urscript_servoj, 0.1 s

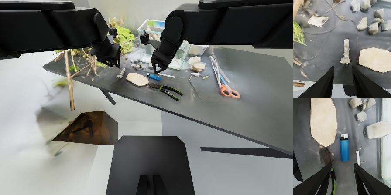R joints -93 27 95 -108 -92 -19 73, 523 -26 75, 11 19 -98, 88 -48 0, 44. L joints 93 -42 -95 114 97 59 -70, 551 177 71, 21 -5 -98, -21 -98 0, 35. Torso joints 180. Base. Camera 221 24 326, 51 1 -86, 1 -100 0
servoj([-1.6189, 0.4715, 1.6621, -1.8811, -1.6129, -0.3327, 1.2658]) # right
rq_move(143) # right
servoj([1.6189, -0.7396, -1.6636, 1.9977, 1.7001, 1.0369, -1.2157]) # left
rq_move(165) # left
set_torso([0.180])
set_base([0.000, 0.000, 0.0000])

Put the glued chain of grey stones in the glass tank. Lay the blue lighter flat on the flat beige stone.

servoj([-1.6189, 0.4662, 1.6707, -1.8580, -1.6031, -0.2885, 1.2557]) # right
rq_move(140) # right
servoj([1.6108, -0.7278, -1.6651, 1.9863, 1.7001, 1.0370, -1.1993]) # left
rq_move(164) # left
